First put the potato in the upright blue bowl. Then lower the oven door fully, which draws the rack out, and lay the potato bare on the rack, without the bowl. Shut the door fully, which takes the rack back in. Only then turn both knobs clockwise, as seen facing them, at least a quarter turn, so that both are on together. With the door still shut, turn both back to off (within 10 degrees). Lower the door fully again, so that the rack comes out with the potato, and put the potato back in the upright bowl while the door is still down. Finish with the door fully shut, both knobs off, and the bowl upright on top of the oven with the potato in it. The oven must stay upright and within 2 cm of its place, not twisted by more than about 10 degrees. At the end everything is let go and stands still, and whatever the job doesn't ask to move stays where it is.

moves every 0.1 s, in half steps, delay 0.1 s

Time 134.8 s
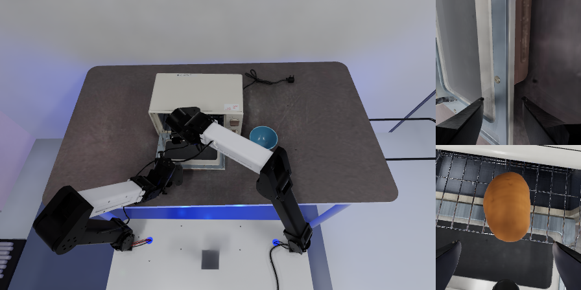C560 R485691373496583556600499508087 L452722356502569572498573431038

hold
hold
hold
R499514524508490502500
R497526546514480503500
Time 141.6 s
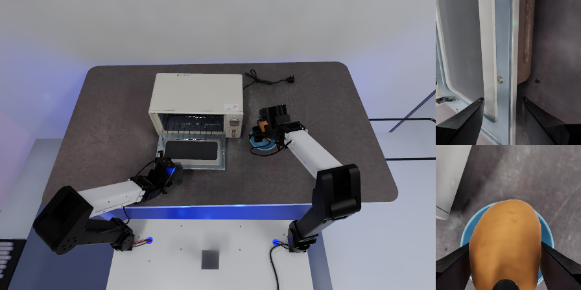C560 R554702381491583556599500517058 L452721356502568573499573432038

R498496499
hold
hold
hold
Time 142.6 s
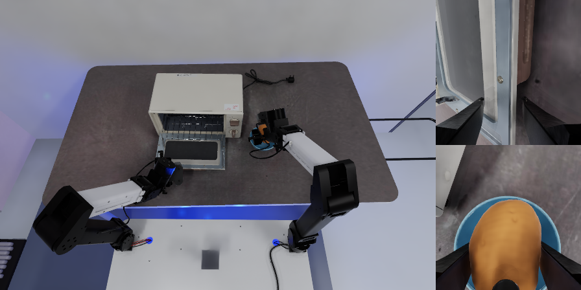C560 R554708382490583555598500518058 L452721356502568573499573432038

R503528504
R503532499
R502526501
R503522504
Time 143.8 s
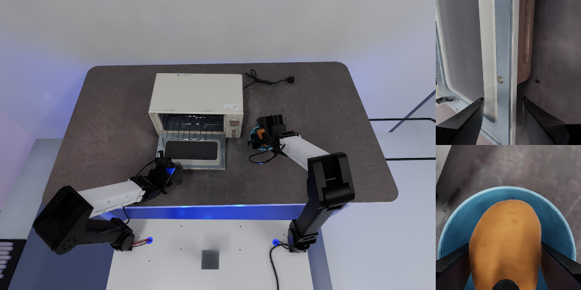C560 R554716383490582556598500518068 L452721356502568573499573432038

R503506499
R504508497
R502506496
R501504498
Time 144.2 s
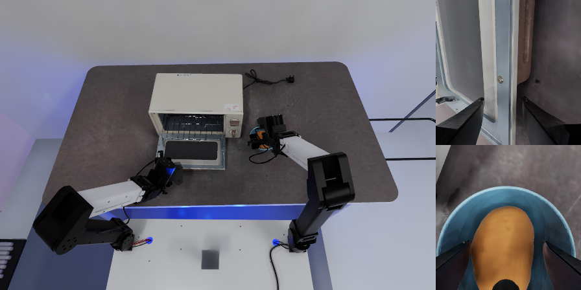C560 R554716383490582556598500518069 L452721356502568573499573432038

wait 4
R501470498
R502440496
R500426496
R520452497506502510500
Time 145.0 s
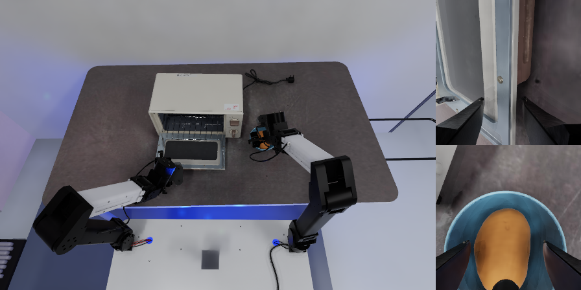C560 R554710382490582557598500518069 L452721356502568573499573432038

R539486495510502521500
R547496500514502525461
R541490503518500527461
R539484507522500527475 L499478502
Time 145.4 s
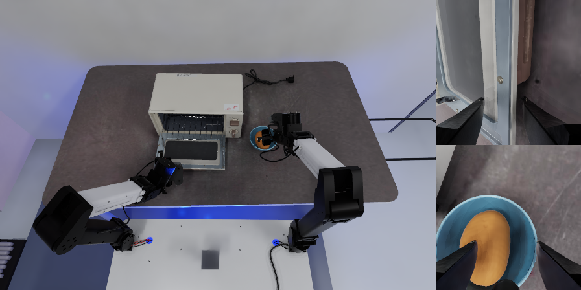C560 R563707382480575563598513515037 L452721356502568573499573432038

R539486507522500527493 L499458502
R520488506514498516500 L498440508499500502491
R502488505508496506500 L497430514499500502490
R494490504 L497436519502498501494
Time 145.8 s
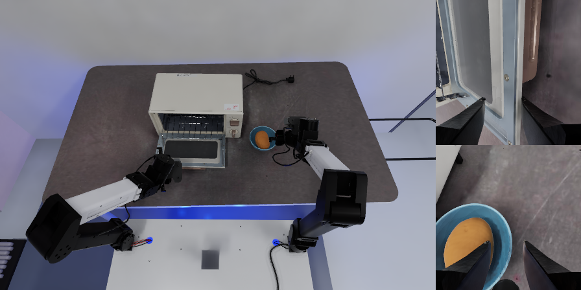C560 R568706382473567569596523516031 L453713356502571571498571429030

R497494501 L497432532504498500492
R497494501 L499426542504498500493
R497494501 L498430544507498499495
R497496501 L499438546500498500500
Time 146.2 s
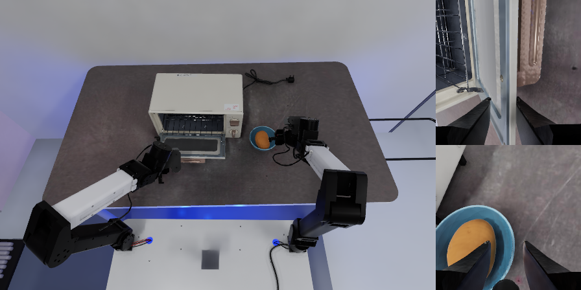C560 R568706382472567569596523516031 L453702361502570571498571430024

L500448549490500502500
L499464538490502502500
L499472538487502503500
L499474546481502502500
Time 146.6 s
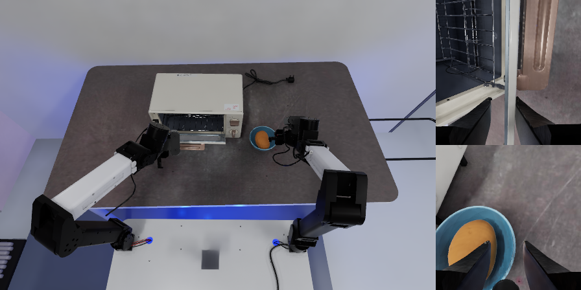C560 R568706382472566569596523517031 L453692369501573569499569427023

L499472554481500502500
L499476551484502501500
L498476530490502502500
L498472513493502501500
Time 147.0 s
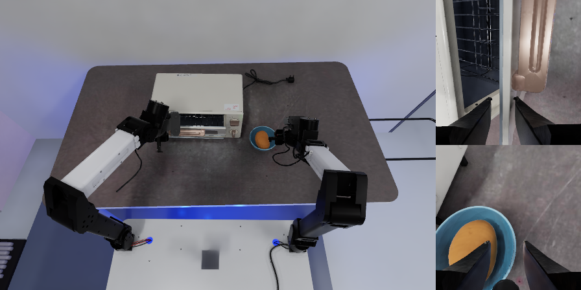C560 R568706382472566569596523517031 L453685380501578562500562422023

L488466480497502501500
L474468458499502502500
L474472455
L473482461499502502540
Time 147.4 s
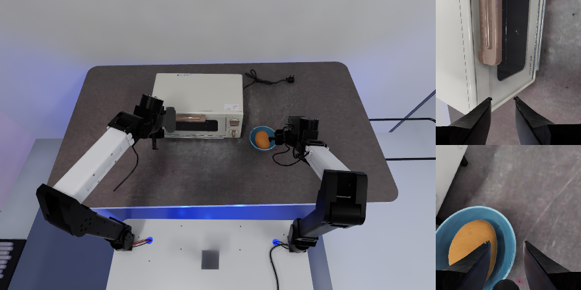C560 R568705382472566569596523517031 L450676376501577564500564423023

L473492466496502503540
L475494469496502503540
L481496475496502500532
L484500478496502500519
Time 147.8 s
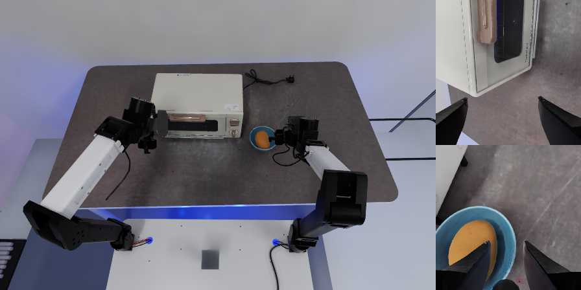C560 R568705382472566569596523517031 L445673371501577564500564423075

L487500482496502500507
L490502484
L491502486
L489502486
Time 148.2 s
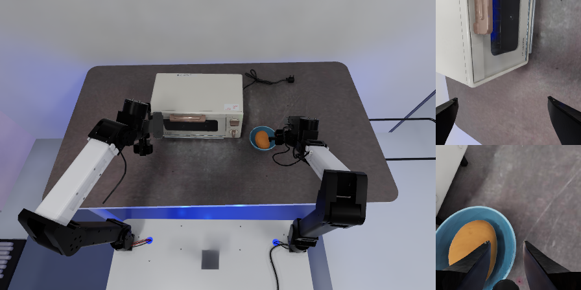C560 R568705382472566569596523517031 L443672368501577564500564423087

L489500486
L495502488
L497506492
L500506496
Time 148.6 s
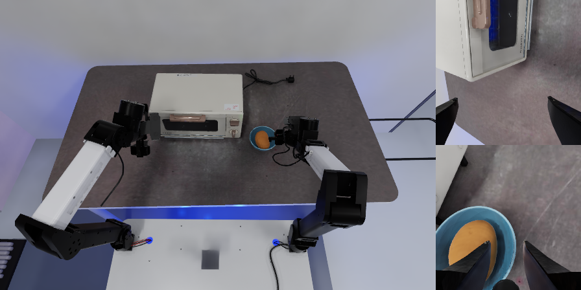C560 R568705382472566569596523517031 L442671367501577564500564423087

L500506496
L500506496
L500506496
L499504497
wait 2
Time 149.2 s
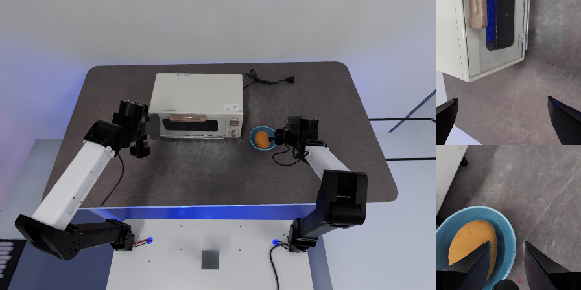C560 R568705382472566569596523517031 L442672366501578563499563422087

hold
R499518506500500500488
R496534512500500500488
R495542511500502500493
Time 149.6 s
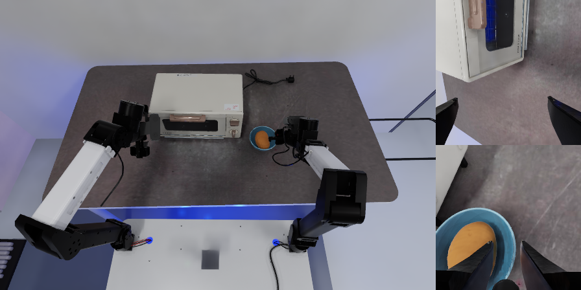C560 R567708384471566570596523518020 L442672366501578563499563422087

R497528505
R502520505
R502522505
R501528503
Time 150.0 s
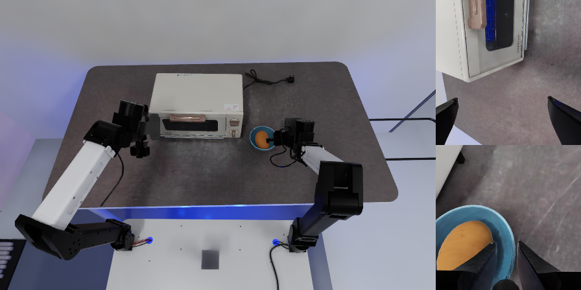C560 R567712385472565570596522518020 L442672366501578562499562422087

R501524503
R501522503
R502518501
R500518500
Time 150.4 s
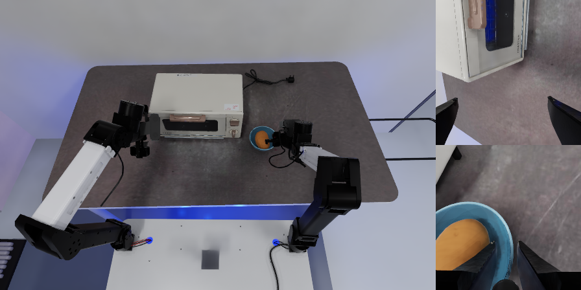C560 R566715386472565570596522518020 L442672366501578562499562422087

R500520500
R503518499496502500481
R504512497496502500481
R502508496497502501493
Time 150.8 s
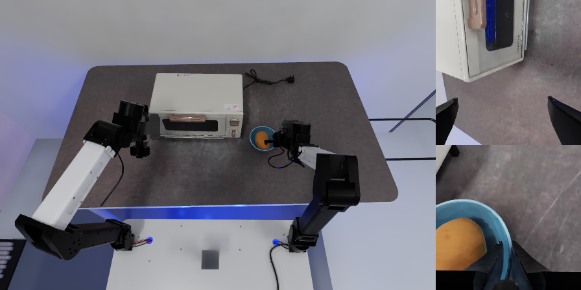C560 R566716386472565570596522518008 L442672366501578562499562422087

R502508496497502501493
R502508496497502501493
R504508497
R502506496
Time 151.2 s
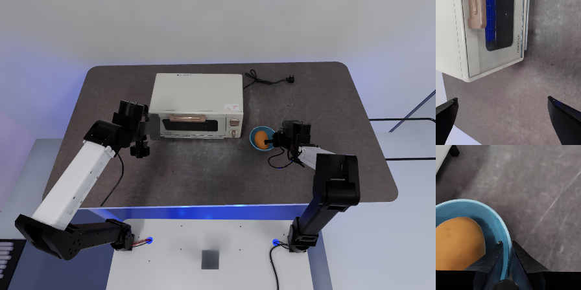C560 R566717386472565570596523518008 L442672366501578562499562422087

R502506496
R504506497
R502506496
R501504498
R501504498
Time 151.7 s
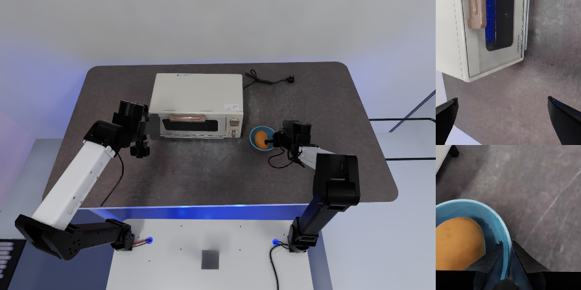C560 R566717386471565570596523517008 L442672366501578562499562422087

R501504498
R501504498
R501504498
R505460491
R507416486
R517388471
R527382460508496502493
R518390451504496502493
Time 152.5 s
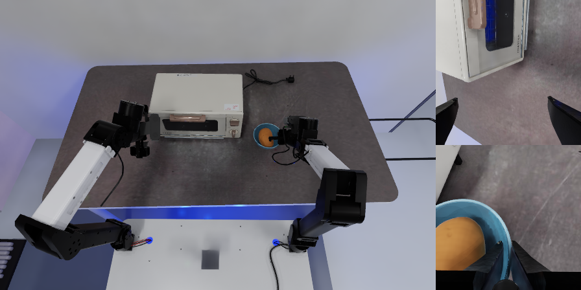C560 R570704381474568569596522514008 L442672366501578562499562422087

R504388457503494504493
R473382482504494505493
R453382500504496505493
R435392518505498503493
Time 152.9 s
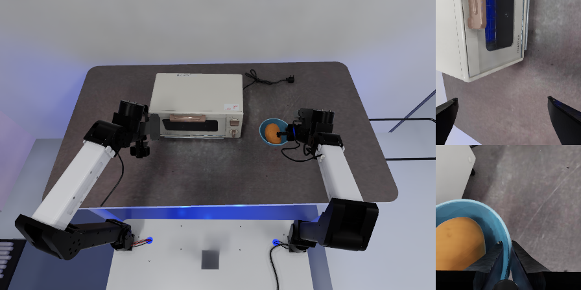C560 R570685375473568568596522516008 L442672366501578562499562422087

R430400527505500503493
R422410539504500505493
R419414544504502505493
R427430541504502505493
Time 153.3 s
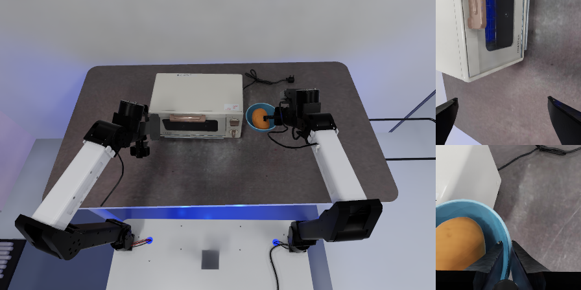C560 R556669381473568568596521517008 L442672366501578562499562422087

R437444540504502505493
R444452539504502505493
R441458541506500505493
R439462545506500505493
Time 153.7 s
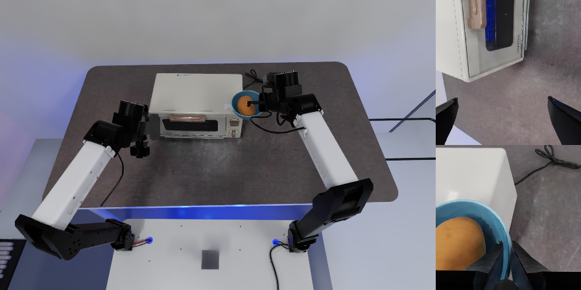C560 R543662389474569568596521517008 L442672366501578562499562422087

R438466547506500505493
R439474550506502505493
R440478550506502505493
R442480551506500505493
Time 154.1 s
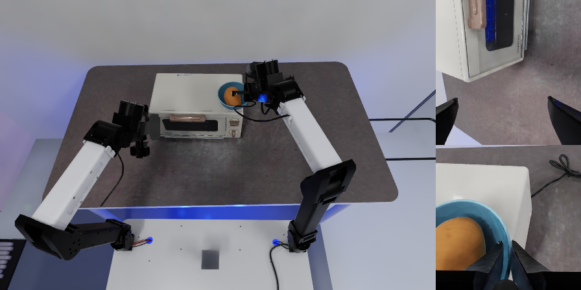C560 R531660398474569568596520517008 L442672366501578562499562422087

R443484550506500505493
R448486545506500505493
R454486537504500505493
R464484531504500505493
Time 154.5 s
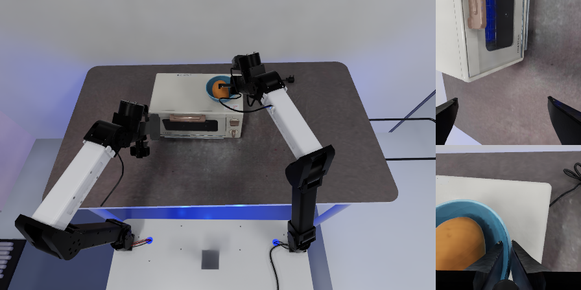C560 R520662408474569568596520517008 L442672366501578562499562422087

R479482519504500505493
R488492510506500505493
R492498507506500505493
R489496508507500508493
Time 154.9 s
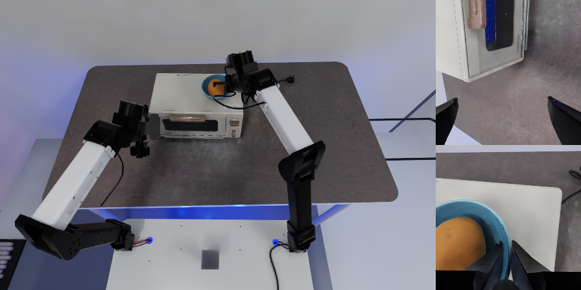C560 R518664410474569567597520517008 L442672366501578562499562422087

R489492508507500508493
R490496506506500505493
R491500504
R491504504
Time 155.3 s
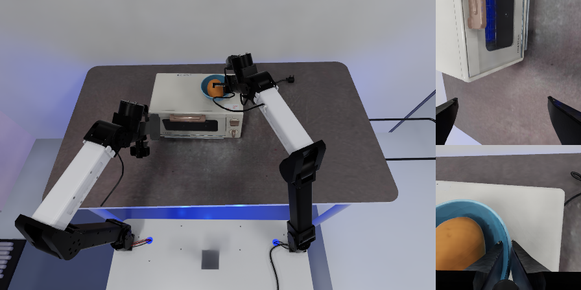C560 R517665411474567569596521516008 L442672366501578562499562422087

R491508504
R494508504
R495508502499498502514
R496508500497498501512
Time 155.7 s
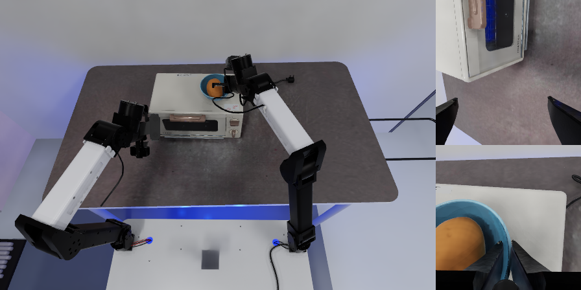C560 R517665412473566570596521517010 L442672366501578562499562422087

R496506500497498501508
R496494500
R495488502
R495488502
